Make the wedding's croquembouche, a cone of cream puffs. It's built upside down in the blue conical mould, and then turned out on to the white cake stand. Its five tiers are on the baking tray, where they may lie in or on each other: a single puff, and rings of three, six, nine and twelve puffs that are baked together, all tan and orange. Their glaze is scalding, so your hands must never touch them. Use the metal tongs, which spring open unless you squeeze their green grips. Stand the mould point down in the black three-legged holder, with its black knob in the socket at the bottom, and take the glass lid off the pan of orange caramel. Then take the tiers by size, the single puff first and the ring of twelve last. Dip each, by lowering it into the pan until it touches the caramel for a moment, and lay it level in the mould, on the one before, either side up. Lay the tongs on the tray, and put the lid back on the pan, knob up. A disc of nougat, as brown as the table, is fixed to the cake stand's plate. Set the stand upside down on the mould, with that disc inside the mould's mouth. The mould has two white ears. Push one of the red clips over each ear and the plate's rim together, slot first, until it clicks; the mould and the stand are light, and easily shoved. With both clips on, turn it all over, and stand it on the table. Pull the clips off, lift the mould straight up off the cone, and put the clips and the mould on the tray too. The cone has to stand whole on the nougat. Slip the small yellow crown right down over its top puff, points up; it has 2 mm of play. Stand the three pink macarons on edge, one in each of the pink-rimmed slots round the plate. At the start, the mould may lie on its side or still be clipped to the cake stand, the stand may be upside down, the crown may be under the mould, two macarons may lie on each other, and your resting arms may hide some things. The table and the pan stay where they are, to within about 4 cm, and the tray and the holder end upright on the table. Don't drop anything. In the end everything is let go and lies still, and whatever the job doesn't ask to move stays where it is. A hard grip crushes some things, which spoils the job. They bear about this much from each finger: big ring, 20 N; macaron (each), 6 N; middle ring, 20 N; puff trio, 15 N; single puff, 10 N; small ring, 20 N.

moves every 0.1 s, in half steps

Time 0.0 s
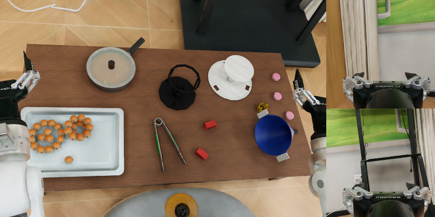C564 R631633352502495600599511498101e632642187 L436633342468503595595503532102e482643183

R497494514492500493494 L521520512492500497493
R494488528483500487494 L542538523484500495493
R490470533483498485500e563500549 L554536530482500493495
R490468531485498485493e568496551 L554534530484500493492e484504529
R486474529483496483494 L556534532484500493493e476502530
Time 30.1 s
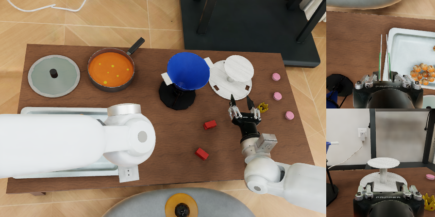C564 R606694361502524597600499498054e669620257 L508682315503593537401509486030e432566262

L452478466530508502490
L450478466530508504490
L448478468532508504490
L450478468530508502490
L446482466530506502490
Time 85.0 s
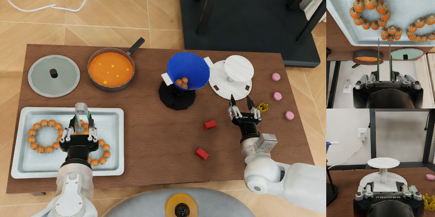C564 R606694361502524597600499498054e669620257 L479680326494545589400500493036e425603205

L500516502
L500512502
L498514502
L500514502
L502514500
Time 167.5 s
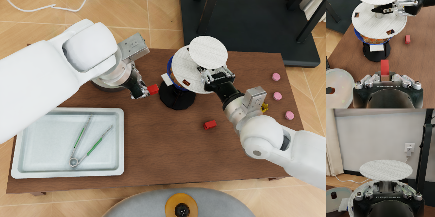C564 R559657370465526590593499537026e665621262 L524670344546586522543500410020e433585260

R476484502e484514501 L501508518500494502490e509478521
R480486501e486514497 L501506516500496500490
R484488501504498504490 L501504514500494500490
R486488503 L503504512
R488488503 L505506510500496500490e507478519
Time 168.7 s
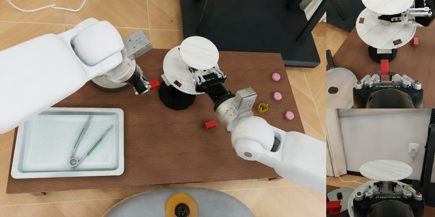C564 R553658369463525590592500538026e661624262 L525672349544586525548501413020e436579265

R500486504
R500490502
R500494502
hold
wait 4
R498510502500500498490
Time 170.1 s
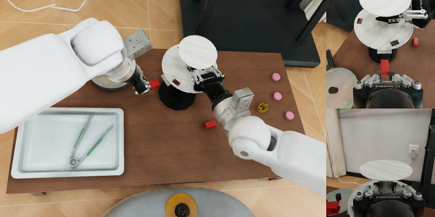C564 R552659371463524590592499538026e660625263 L525672349544586525548501413020e436579265

R498520498
R498520498
R498520498
R498518498
R498512498
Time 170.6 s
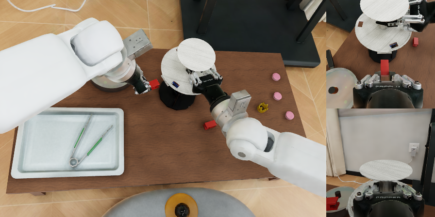C564 R552662371463524590593499538026e659626262 L525672349544586525548501413020e436579265

R498506498
R498506496
R498506496
R500506498
R500504498
R500504498
R500504498
R500504498
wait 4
L508500503
L516500505498496500490
L516500505
L512500505e511470519
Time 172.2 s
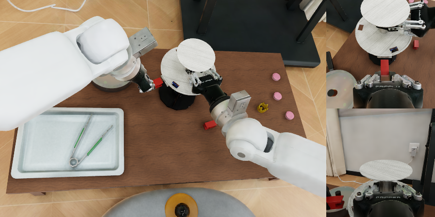C564 R552662371463524590592499538026e659626262 L528672350544586525550499413020e437579267

L510504505e512462523
L507502511
L506502504
L508502505
L508502505e513468519
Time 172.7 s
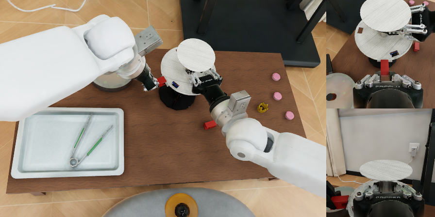C564 R552662371463524590592499538026e659626262 L531672352544586525550499414020e440575271

L510502505e516460523
L503502508
L507500509
L509500509
L506500504e511476513
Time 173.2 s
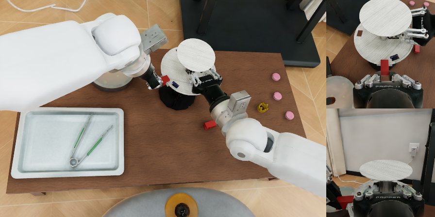C564 R552662371463524590593499538026e659626262 L533672353543587525550499414020e443570275

Le509476511
hold
hold
hold
hold
L502500500502500500516
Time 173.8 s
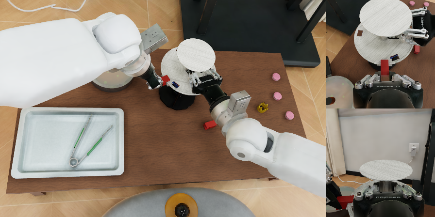C564 R552662371463524590593499538026e659626262 L533672353543587525550500414021e444567276

L502500500502500500516
L502500498500502500512
hold
hold
hold
hold
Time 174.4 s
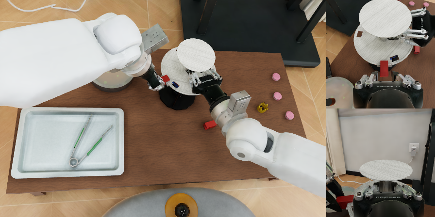C564 R552662371463524590593499538026e659626262 L533672353543587525550500413034e444567276

R500502500500500498526
R500502500500500498526
R500496502500500500520
R502488506502500500506
R502488506
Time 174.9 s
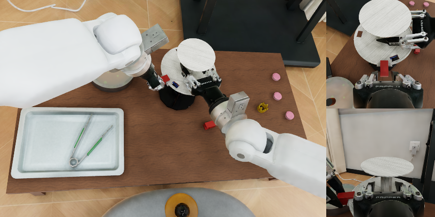C564 R552664370463525590592498538050e659626262 L533672353543587525550500413034e444567276

R500490504
R500494502
hold
hold
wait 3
R512492475 L485484491
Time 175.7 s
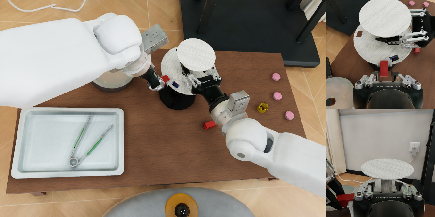C564 R552662370463524590592498538050e660625262 L533672353543587525549500413034e443566276

R524486448 L469468484
R522488439 L467464484
R519490435 L485480491e494458494
R521486431 L498494494502502500500e508458507
R519490437 L496500500504502504500
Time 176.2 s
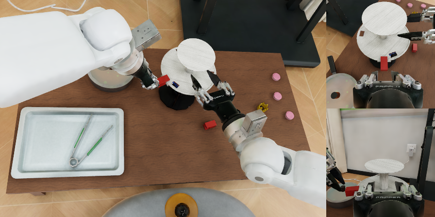C564 R559658356464524590592498538050e669621255 L528666351544586526549501413034e440559273

R522488439496496498500e537482461 L502496496514510507500
R527486436496494496500e543472457 L510488495524518508500
R523488456 L509490491516512503500e498472496
R524490472495488490493 L507490490518514505500e500470496
R532486478491480481493 L504486496527520510500
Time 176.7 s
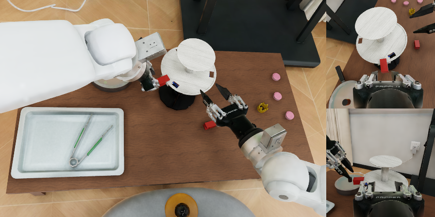C564 R565656344458531585589494546047e678613248 L529663351542583536537521409034e440554271

R541482489492476477495 L513484489529522510500
R535486492490474477500 L511486489529520510500
R532498498490474475500 L513484489527520510505
R528508500492474475500 L513484489527520510505
R524518502492474475500 L513482491529520510505
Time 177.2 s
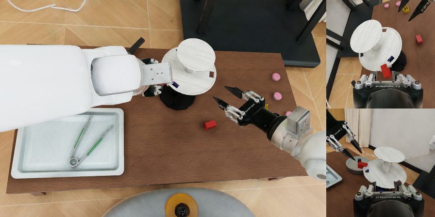C564 R571656341447549569571482568044e688596248 L532659350542575550516549414038e438552269

R526526504492476473500 L511486487527520512500
R524532504490476473500 L511486487527518514500
R520534501490474475500 L511484491527518514500
R518536503490474475500 L511486489527516516500
R518540503490476475500 L511486491529516516500
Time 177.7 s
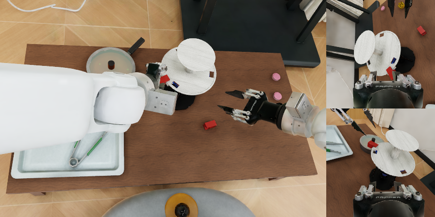C564 R576665339446568550547475585044e688591252 L534654349542566563495571430040e438550269

R512538505490476477500 L515486487529516516500
R512542503490474475500 L509488491527514518500
R512542503490474475500 L513488489527514518500
R508542503488474477500 L511488491529514520500
R508544503488474475500 L511494489527514520505
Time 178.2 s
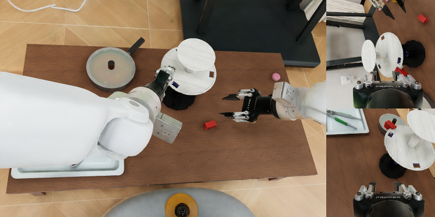C564 R579676338454584530518477595044e683590263 L537650348541554574473584453041e443547273

R510544503490474475500 L511496489527512520505
R508544501490474475500e465482564 L511502489526510522515e543492539
R510544501488474475500e459480565 L513506485526512522512e638426584
R510544501488472475500 L511506489526512524508e717400602
R510544503490472475500 L502508494530512530500
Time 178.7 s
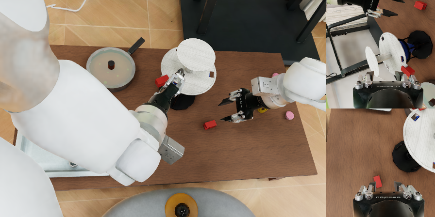C564 R582687338469595510489486598044e674588278 L540649346538541583455587479056e471537288

R510544501490472475500 L505512492530512532500
R508544499490474475500 L507518492524512526500
R504528500493486485500 L509514493511510513500
R498510502498496496500 L496510498
R502504502
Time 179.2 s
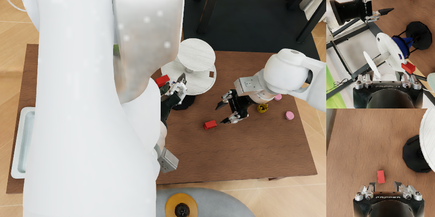C564 R583694338481598502474493596044e665587287 L541651345539535586442581493056e498536295

hold
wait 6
R502508498496494494500 L498492504501514508500
R504518496493488487500 L497484510503526518500
R504520498493486487500 L485476519504528522500e488444477
R506522500495486488500 L487474519502530522500e488444475
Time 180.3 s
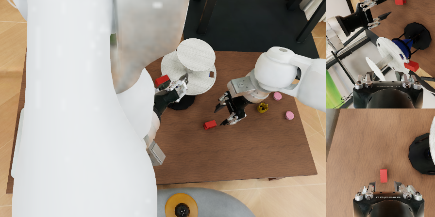C564 R585698337489599496466500594044e661587291 L542649345551540577433574506056e498529292

R506512500499492492500 L482474521502528522500
R500502500 L484470523505528520500
L486474521504530522500e494454475
L484474523504528522500e488458475
L486472523505526520500
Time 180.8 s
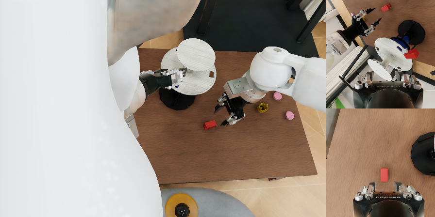C564 R585699337491599496464501593044e658587292 L539644348562549561425560527056e497517286

L488474521505526520500
L491480517507524519500e493474481
L493482518509522519500e487480485
L495486514509518517500
L499486514511514515500
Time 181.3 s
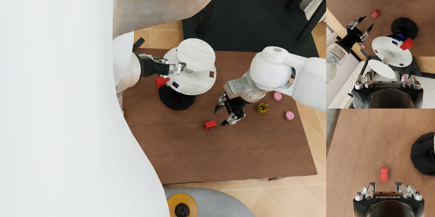C564 R585699337491599496464501593044e658587292 L538641351565557551424545546056e498512283

L499494508511512513500e486492493
L500496506513510511500e476496494
L504498504515504509500
Re496490506 L508502499517502509500
Re496490506 L511512491518502507500e481512507
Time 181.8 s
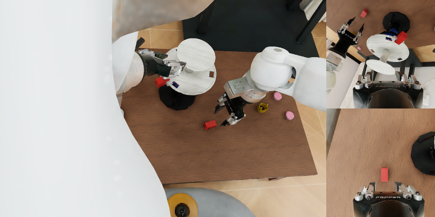C564 R585699337491600496464501593044e658586293 L538641352562556555423529556056e495513282

L511518489518498505500e447522508
R496500500 L513518489520492501500
R496500500 L517520485520492499500
L519514491527486494500e289634479
L523516490529484492500e333662480
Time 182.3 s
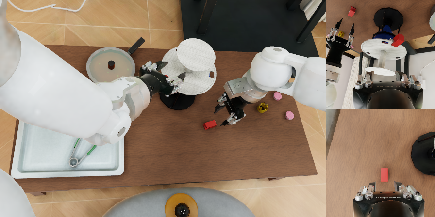C564 R585699337491600496464501593044e658585293 L540646350556545570419513557056e462532281

L521524483529480490500e379682483
L520532479527478488500
L522538478525478490500
L518538479527478492500
L515540481527478492500e504670476
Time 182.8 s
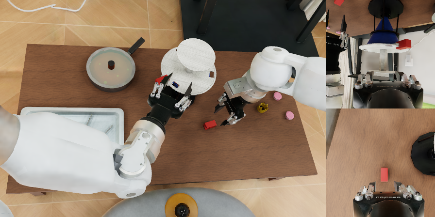C564 R585699337491600496464501593044e658585293 L545652346544519588410504544056e448575278

L513544481527478492500e520664471
L509542485525480492500
L509536489521484493500
L507528492518486497500e523598460
L502518496510492499500e501570454
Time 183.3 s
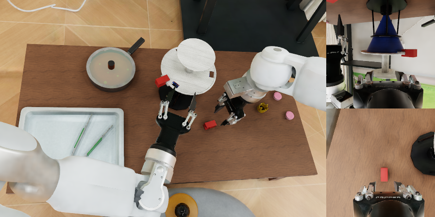C564 R585699337491600496464501593044e658585293 L548660342532498595405500532056e455605272

Re496490506 L494516498506490496500
Re496490506 L496508502510490497500
L504514496510492499500e513558459
L502514496510492499500e510562447
L494518498510490497500
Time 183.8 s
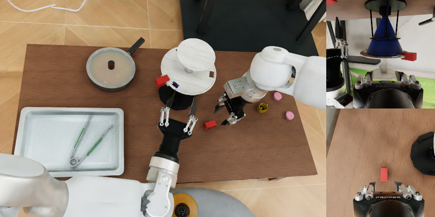C564 R585699337491600496464501593044e658584294 L549663341526489596403499526056e457618263

L498512500508492499500
L500506500e506526474
Le498516478
L492500503
L496498504
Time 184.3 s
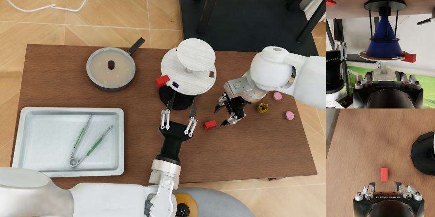C564 R585699337491600496464501593044e658584294 L549664341523486596403499524056e460623259

L498498504
L498498502
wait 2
R494524496 L506494531
R490546493 L512488559
R493542489 L510482551e505512488
R498536494 L510482551e504520478
R498538498 L506494559498500498500
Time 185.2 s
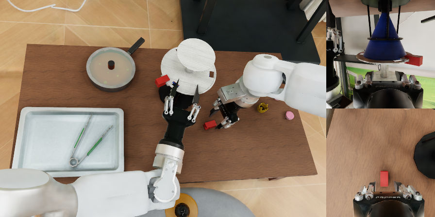C564 R583707336491599496464500593044e655588294 L552662352524487596403499524056e461625258

R500532496 L506488551
R500516496 L507484545e512508501
R502504500 L511490541e515514493
L505492540
L506494529
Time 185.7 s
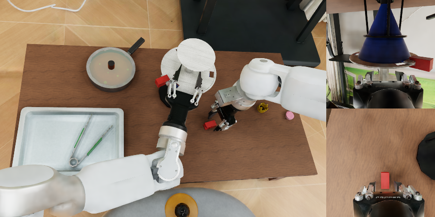C564 R583710336491599496464501593044e654590294 L554660363524487596403500524056e464626259

L506494525
L506492523e511516487
L505492520e510520479
L499500516
L503500514
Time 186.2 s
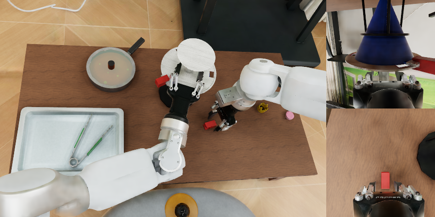C564 R583710336491599496464501593044e654590294 L555659368524486596403500524056e466628258

L505498514
L503496512e509514489
R500500500500500500465 L503494508502500498460e507514486
R500500500500500500465 L498502502500500498460
R500500500500500500476 L502502498500500500467
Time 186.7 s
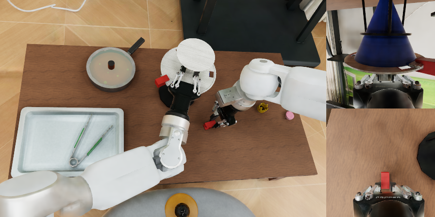C564 R583710336491600496464501593019e654590294 L555659370525486596403500525027e468630257

R500500500500500500490 L500500500500500500486
R500500500500500500490 L500500500500500500486
R500500500500500500490 L502500498500500500486
L502502498
L500504500
hold
Le503508490
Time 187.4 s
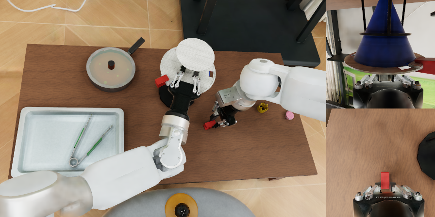C564 R583710336491600496464501593019e654590294 L555659370524485596403500525027e468630257

Le503508490
hold
hold
hold
R502466502
R504432502
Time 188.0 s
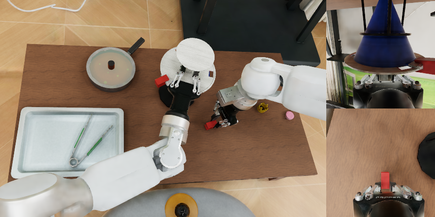C564 R584706335491600495464501593019e655588294 L555659370524485596403500524027e468630256

R520416524500498502490
R535418537500496502490
R554422552502498500490
R560422557502496500490
R566424561
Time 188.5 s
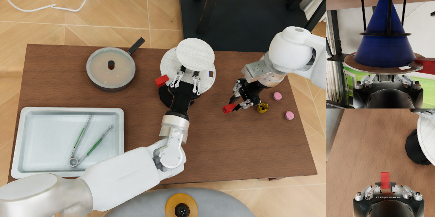C564 R595687344491599494460502592019e662577293 L555659370524485596403500524027e468631256

R568424563502498498490
R562426561502496498490
R558428562
R540440563502498500490
R523452564502498500490
